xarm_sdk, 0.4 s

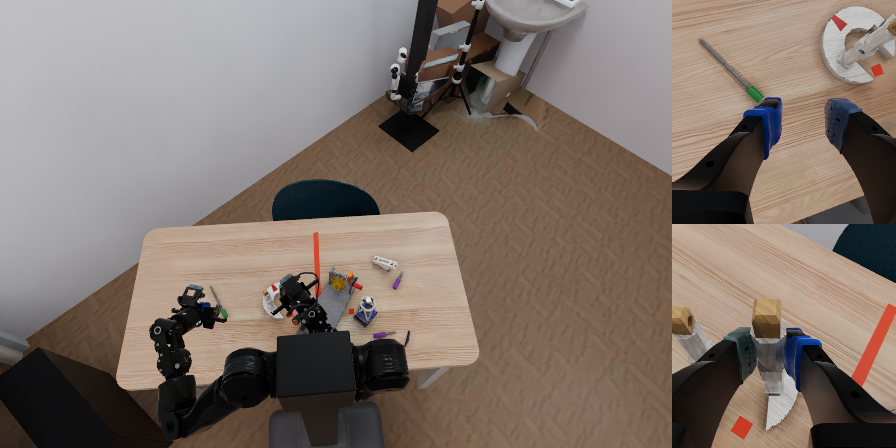R 321 94 155, 76 44 -48, 54 -84 9, 19. L 247 301 207, 55 -32 -77, -30 -94 17, 30. Camera -162 -38 1334, 50 -3 -86, -8 -100 -1
right.set_servo_cartesian([320.5, 94.0, 154.8, 169.3, -60.9, 42.4])
right.set_gripper_position(166)
left.set_servo_cartesian([247.3, 301.3, 206.7, 167.8, -38.0, -10.4])
left.set_gripper_position(271)

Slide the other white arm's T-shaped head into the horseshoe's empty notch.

right.set_servo_cartesian([326.4, 109.8, 147.8, 175.4, -60.4, 35.7])
right.set_gripper_position(0)
left.set_servo_cartesian([247.4, 301.5, 206.8, 167.8, -38.1, -10.4])
left.set_gripper_position(277)
